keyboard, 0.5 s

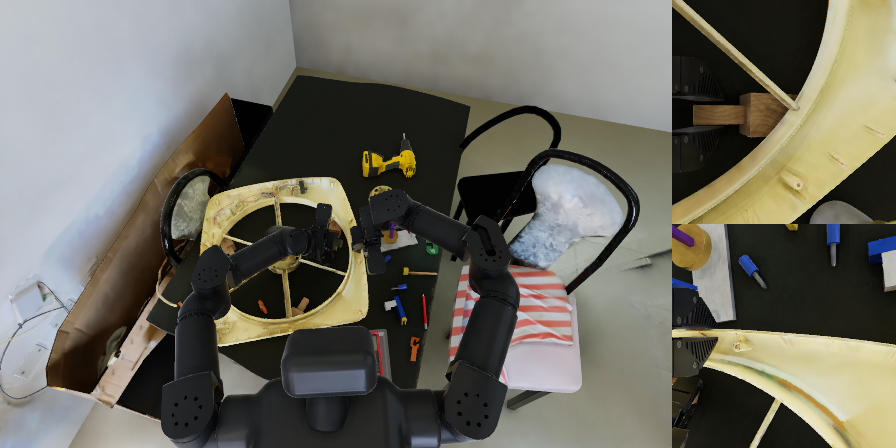R 63 1085 654, -2 96 29, -99 2 -14, 7. L -37 1165 730, 11 87 49, 98 0 -21, 25. Camera 1185, -1 82 57, 100 2 0

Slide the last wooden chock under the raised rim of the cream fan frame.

R> f2 x7 L> a2 r19 s12 x1
